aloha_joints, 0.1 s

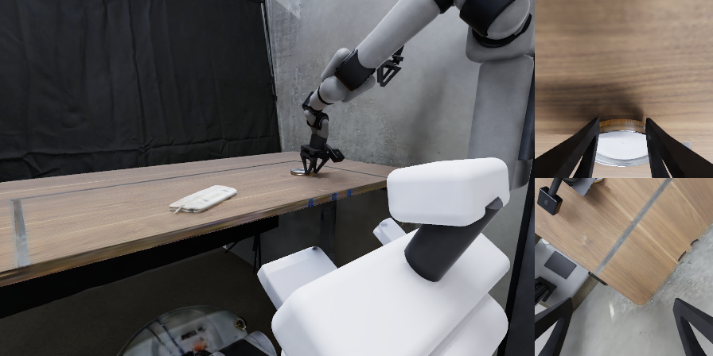R joints -105 53 -85 -105 104 65 12, 400 -152 331, 32 1 -95, 61 -77 20, 89. L joints -44 9 -46 -61 -81 -49 -56, 540 30 19, 23 1 -97, -1 100 1, 41. Camera -252 895 244, 75 -63 -21, -64 -77 1
[-0.768, 0.159, -0.810, -1.065, -1.419, -0.852, -0.969, 0.46, -1.834, 0.918, -1.481, -1.840, 1.823, 1.137, 0.211, 0.99]

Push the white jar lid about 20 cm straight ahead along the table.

[-0.778, 0.110, -0.780, -0.997, -1.494, -0.857, -0.923, 0.47, -1.834, 0.921, -1.486, -1.847, 1.826, 1.131, 0.216, 0.99]
